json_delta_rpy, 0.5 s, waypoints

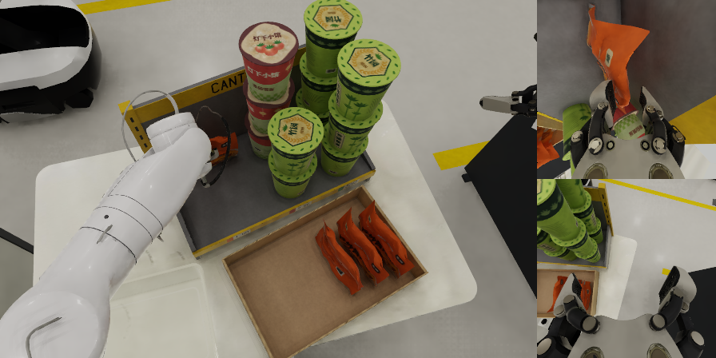R 492 -438 407, 79 21 -57, 25 -97 0, 125. L 674 79 178, 55 -11 -83, 83 16 53, 40. Camera 196 63 897, 44 -13 -89, -28 -96 0

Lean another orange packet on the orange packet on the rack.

{"right": {"position": {"x": 0.0, "y": -0.1, "z": 0.1}, "rotation": {"roll": 0.0, "pitch": -0.1, "yaw": 0.0}, "grip": 1.00}, "left": {"position": {"x": 24.9, "y": 5.4, "z": 5.9}, "rotation": {"roll": 6.1, "pitch": -29.3, "yaw": -1.9}}}
